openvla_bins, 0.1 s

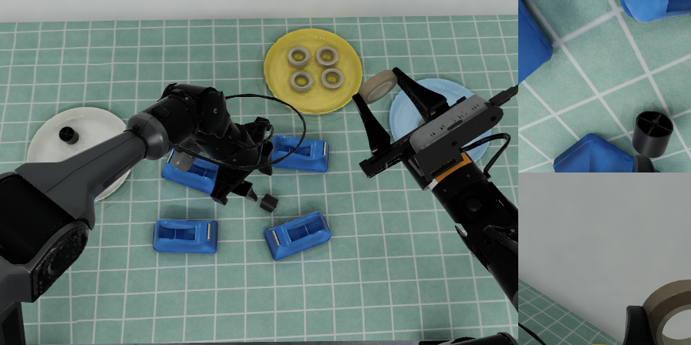R 151 -98 645, -50 -81 31, 83 -55 -10, 50. L -4 15 838, 31 48 82, 48 -82 30, 43. Camera 858, 3 -35 -93

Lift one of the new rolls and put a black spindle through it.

128 128 128 128 128 128 113 128 128 128 127 128 128 111
